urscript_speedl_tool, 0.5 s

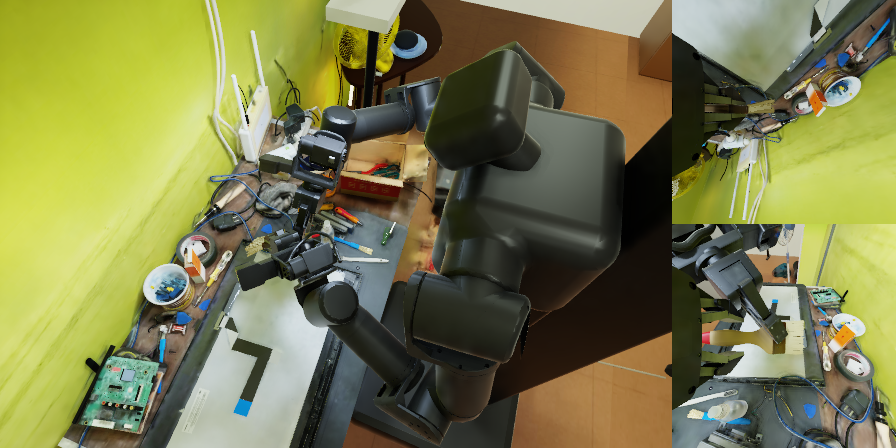R -83 807 462, -25 81 -52, 22 57 79, 47. L -152 829 456, -48 66 58, -22 -73 64, 12. Camera 1009, 0 85 52, 100 0 0

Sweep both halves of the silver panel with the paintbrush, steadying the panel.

speedl(in_tool([-0.028, 0.019, -0.007, -0.06, 0.13, 0.05]), a=5) # right
rq_move(167) # right
speedl(in_tool([0.047, -0.092, 0.043, -0.03, -0.19, -0.38]), a=5) # left
rq_move(255) # left
